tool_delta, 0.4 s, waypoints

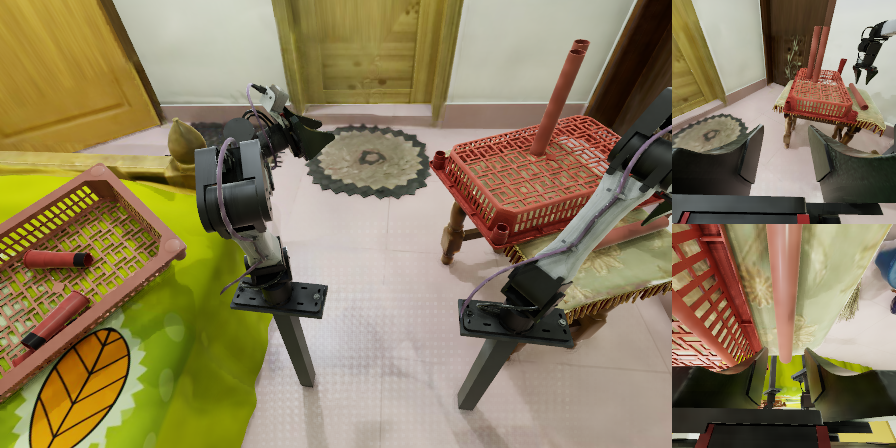R 622 615 563, -5 100 -2, 28 -1 -96, 51. L -63 456 716, 87 -17 47, 47 -2 -88, 61. Camera 720, -5 73 68, 100 7 0

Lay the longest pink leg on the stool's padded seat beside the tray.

R495502492499499500501 L500500500500500500501
